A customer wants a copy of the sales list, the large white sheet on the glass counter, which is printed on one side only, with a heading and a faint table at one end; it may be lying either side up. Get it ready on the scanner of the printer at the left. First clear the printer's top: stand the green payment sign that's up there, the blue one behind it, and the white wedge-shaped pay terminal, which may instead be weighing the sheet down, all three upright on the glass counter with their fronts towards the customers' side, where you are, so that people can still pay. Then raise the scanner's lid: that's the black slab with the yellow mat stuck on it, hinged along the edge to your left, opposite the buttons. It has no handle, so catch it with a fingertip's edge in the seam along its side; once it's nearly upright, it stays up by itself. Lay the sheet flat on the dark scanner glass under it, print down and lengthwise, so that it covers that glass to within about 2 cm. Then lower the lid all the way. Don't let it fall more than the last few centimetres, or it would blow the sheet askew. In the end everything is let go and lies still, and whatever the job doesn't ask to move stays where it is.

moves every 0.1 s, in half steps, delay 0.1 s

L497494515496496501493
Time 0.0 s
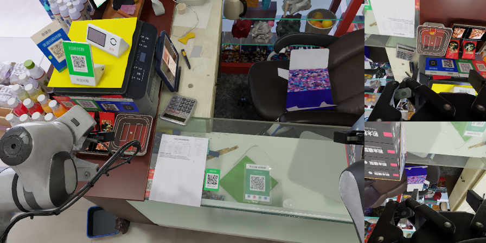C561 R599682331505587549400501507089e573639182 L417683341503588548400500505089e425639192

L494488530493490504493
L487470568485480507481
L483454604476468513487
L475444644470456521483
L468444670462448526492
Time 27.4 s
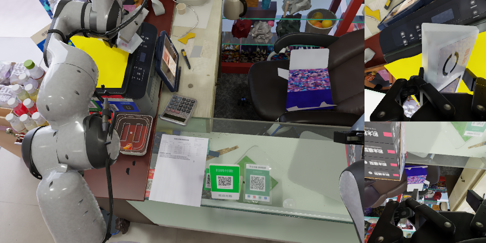C561 R599682331505587549400501507089e573639182 L422696451485594530449518416071e425637311

L645506399501478506490
L641512402501478506490
L638520404501480506490
L638526408503480505490
L637532413504482507490
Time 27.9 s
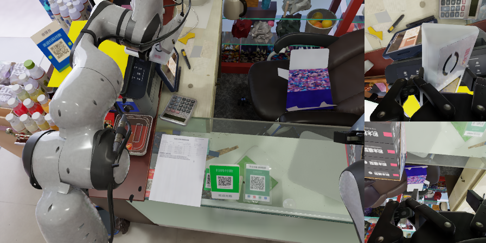C561 R599682331505587549400501507089e573639182 L453698433482595526459517410071e434627300

L638538416504482507490
L638546418504482507490
L639550422503484505490
L635558423503484505490
L632564428505484505490
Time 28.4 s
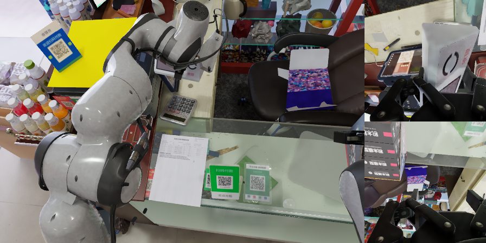C561 R599682331505587549400501507089e573639182 L484709415479595524468516407071e443625295

L631574432505484505490
L630582438505486505490
L631594444505486505490
L630600449505488505490
L631604453505488505490
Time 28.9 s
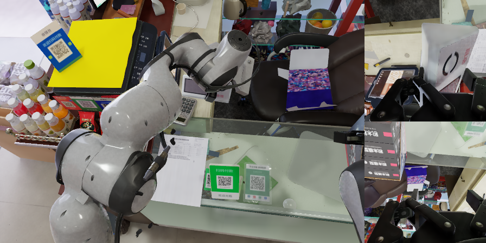C561 R599682331505587549400501507089e573639182 L505723400476595521475515404071e451627295

L634606456507488503490
L637604460507488503490
L641604463507488503490
L644604464507490503490
L644606466507488503490
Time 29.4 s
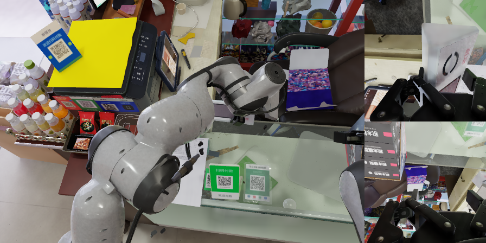C561 R599682331505587549400501507089e573639182 L528743386474595519481514403071e463636298

L629616473507490503490
L614624481507490503490
L585620497507492505490
L563612509509492504490
L543590522509494502490e558586506
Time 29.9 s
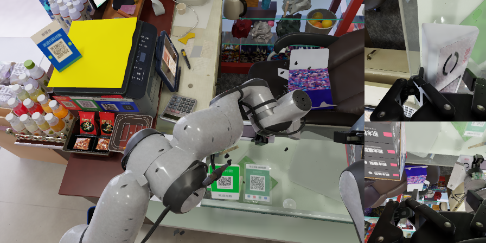C561 R599682331505587549400501507089e573639182 L548767375473595517485514402071e476651302

L530572526509496502490e547570502
L524550526507496503490
L524536518506498501490
L524526516
L521520512
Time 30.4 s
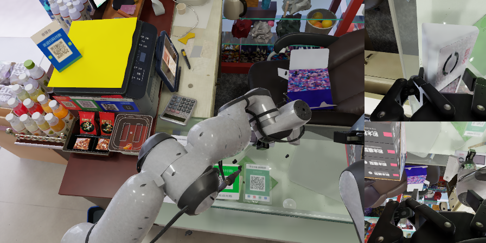C561 R599682331505587549400501507089e573639182 L549777377472594519486516402071e482658302

L518514510e523528493
L520512510e523526491
L520512508
L520510506
L520510506
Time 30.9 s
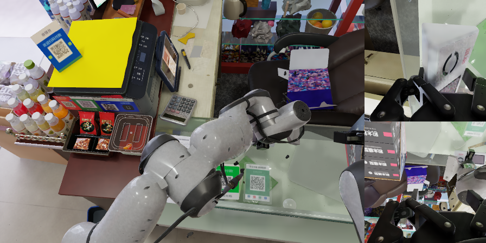C561 R599682331505587549400501507089e573639182 L549778377472594520487517402071e483659301

L518510507
L516510507
L513508503
L506508501
L500508500
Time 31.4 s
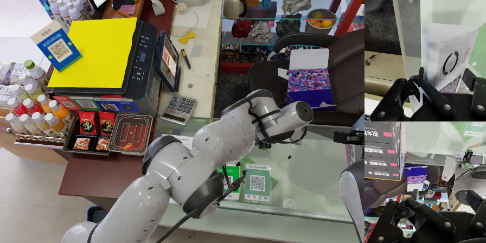C561 R599682331505587549400501507089e573639182 L552778378472594521487518403071e484661301

L498508498
L496508499
L496508499
L495508497
L495508497
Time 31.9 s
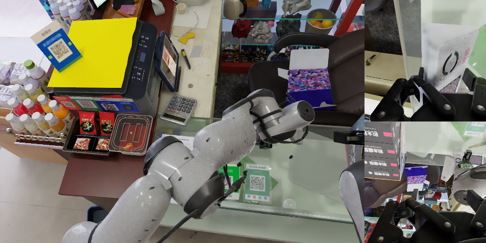C561 R599682331505587549400501507089e573639182 L552778378472594521487518402071e485662301

L495502497
L495496497
L495496497498500500518
L495496497498500500518
L495496497498500500518
L495496497498500500512
L495492497
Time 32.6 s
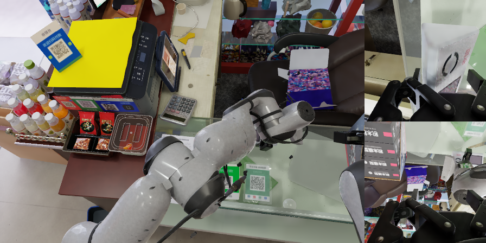C561 R599682331505587549400501507089e573639182 L552779378472594521487518402089e485662301

L496492499
L496492499
L495492497
L495492497
L495494497
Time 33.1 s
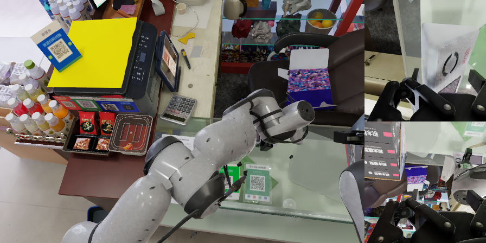C561 R599682331505587549400501507089e573639182 L552778378472594521487517402089e485662301

L496494499
L495496497
L503482493
L508466488
L510434482
L512408479500498498500e495444464
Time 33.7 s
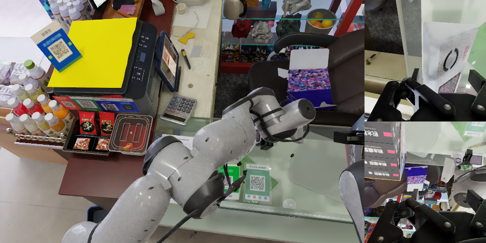C561 R599682331505587549400501507089e573639182 L552775378472594520487517402089e484660301

L480392490500494492500e472414461
L445388501504492489500
L399386515505488485500
L370386523504486481500
L356386524503484475494
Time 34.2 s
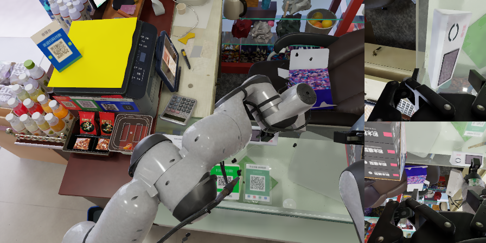C561 R599682331505587549400501507089e573639182 L548755380476595520493518402089e478647296

L349386521503484473494
L352386516505484473493
L356386513505484473500
L362386512505484473500
L366386515507486472500
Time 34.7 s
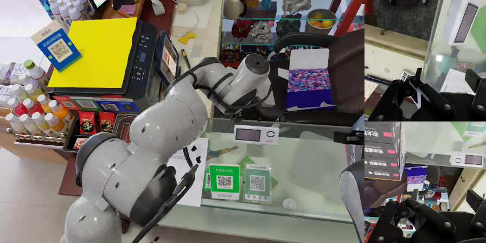C561 R599682331505587549400501507089e573639182 L521733388488598518508519402080e458628289

L367386519507486472500
L368386521507484472500
L368388525507484472494
L371388527509484474494
L369392529507482474493
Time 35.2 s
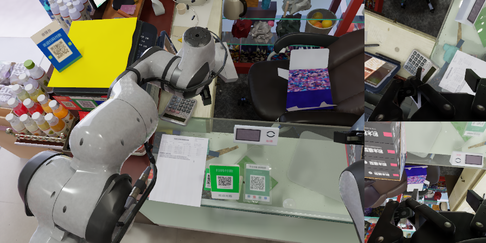C561 R599682331505587549400501507089e573639182 L495710394502598519522518404076e441617278

L367396529507482474500
L363400530505482473500
L360404533505482473500
L358410535504480471500
L357410542504480471500
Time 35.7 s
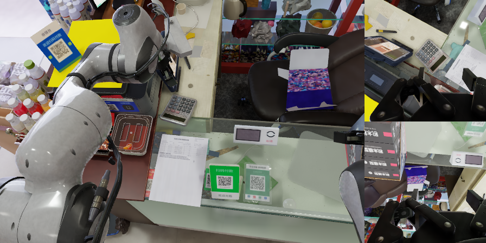C561 R599682331505587549400501507089e573639182 L468690401518596523536516408072e431613270

L354414546506478470495
L352418553506478470495
L348424556506476470495
L347430558504476471500
L342438563504476469500
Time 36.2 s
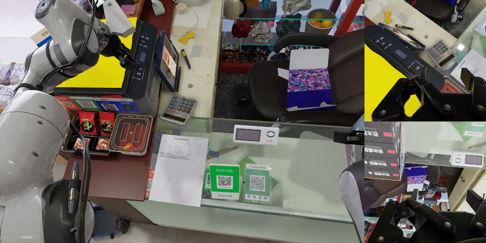C561 R599682331505587549400501507089e573639182 L439675407534589530552508415067e424613267

L339448570504476469500
L334458575504474469500
L330468578504474471500
L327476581502472469500
L323482581502472469500
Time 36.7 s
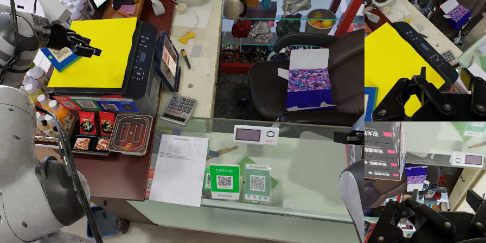C561 R599682331505587549400501507089e573639182 L406663414552575541567494426066e419616277

L319492582502472469500
L317500583500472469500
L315510581500472469500
L315518581499474467500
L318528578497472468500
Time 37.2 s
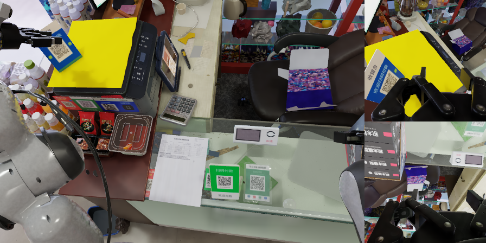C561 R599682331505587549400501507089e573639182 L377658423560559554575481437066e410624292

L322534576495472466500
L343538571494476469500
L362538565492480471500
L397536554492484479500
L425532544491488486500
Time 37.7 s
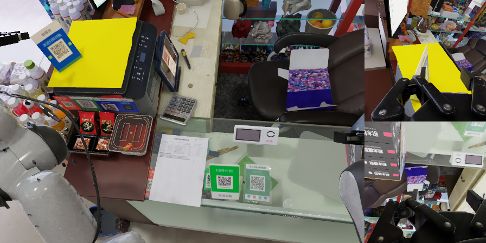C561 R599682331505587549400501507089e573639182 L347660431562543565578465448066e392641304

L458526535490494492500
L481520526491496496500
L492518520491498498500e472546512
L495520517491496498500
L495520513491496498500
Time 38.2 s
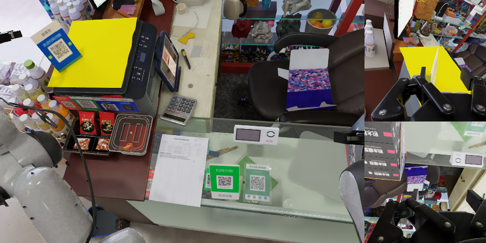C561 R599682331505587549400501507089e573639182 L340661435562541567578462450066e383652307

L490524510491496498500
L490522510492496500500
L493516507494498501500
L497506505
hold
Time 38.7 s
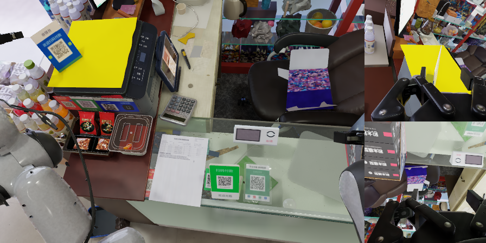C561 R599682331505587549400501507089e573639182 L340664436563542566578458453066e381655308

L500496502
hold
hold
hold
hold
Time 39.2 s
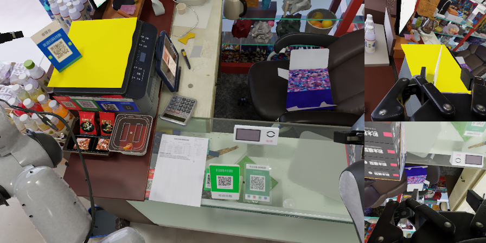C561 R599682331505587549400501507089e573639182 L340664436562543566578459453066e381656308

L505514503
L509528506
L528550517
L544568528502498502500
L560572533
L568566531
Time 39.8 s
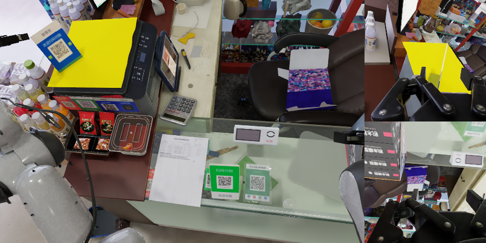C561 R599682331505587549400501507089e573639182 L341671440561544566579459454066e383655310

L559546517
L544532503
L527514490504500499460
L513502483504500499460
L509496482504500501460
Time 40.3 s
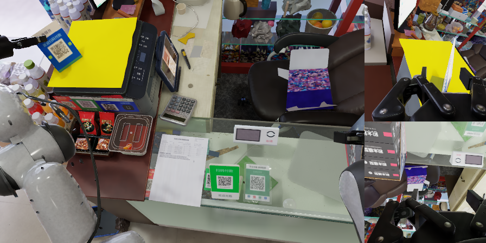C561 R599682331505587549400501507089e573639182 L350680446561544566579458455059e389653313

L509494484504502501460
L509494486504502501460
L509496486502502502465
L507500486502500500474
L505510487500500498483
